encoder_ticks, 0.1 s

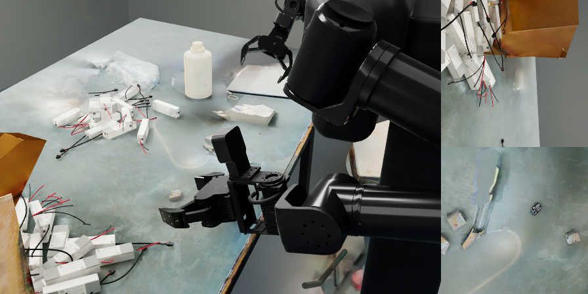R joints 68 -65 -48 -111 -10 -22 58, 297 -391 189, 27 55 -79, 93 7 36, 107. L joints 73 11 8 -149 9 3 -3, 255 230 199, 95 -15 -28, -15 -99 -1, 107. Camera -115 939 753, 32 -81 -49, -93 -37 0
2825,1305,1502,791,1936,1798,2706,107,2879,2169,2135,356,2149,2079,2017,107

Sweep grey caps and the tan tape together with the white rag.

2820,1280,1500,817,1945,1769,2723,107,2879,2169,2135,356,2149,2079,2017,107
